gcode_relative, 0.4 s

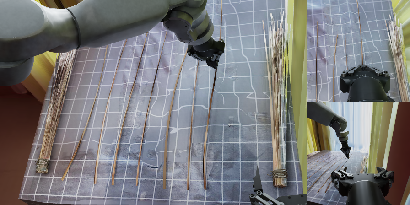R 300 -218 177, 96 15 -25, 16 -99 2, 102. L 632 -53 46, 19 -10 -98, -12 -99 8, 2. Camera -8 -197 869, 52 30 -80, 14 -96 -26

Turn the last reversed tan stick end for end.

T2 G91 G1 X-0.2 Y1.1 Z-18.0 A0.2 B0.0 C-0.1 S0.0
